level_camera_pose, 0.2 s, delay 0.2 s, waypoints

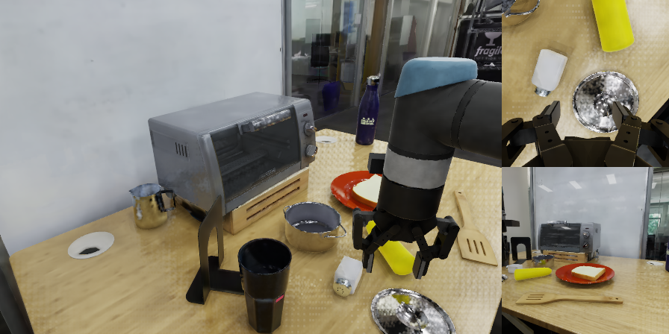R 213 338 362, 0 100 0, 98 0 -21, 62. Camera 423, -1 41 91, 100 2 0
R553584340500600500598500479062

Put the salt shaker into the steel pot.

R553584341500600500598499479062
